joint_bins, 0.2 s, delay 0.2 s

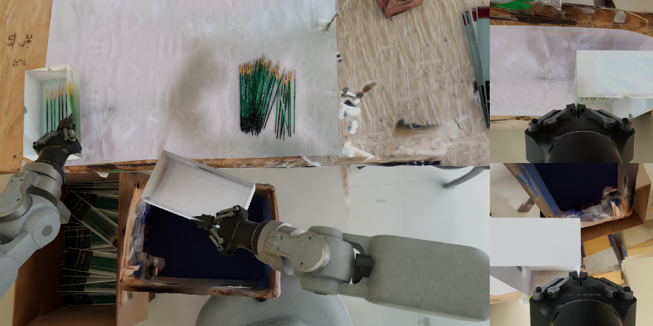R joints -36 44 -45 118 -128 24 -11, 368 65 91, 40 72 -56, -83 54 11, 2. L joints 6 -31 70 -88 89 3 27, 658 297 70, 82 -9 -57, 12 99 1, 2. Camera 300 -71 858, 20 2 -98, -23 -97 -6

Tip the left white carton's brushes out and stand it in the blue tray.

129 136 117 95 109 103 153 0 128 128 128 128 128 128 128 1
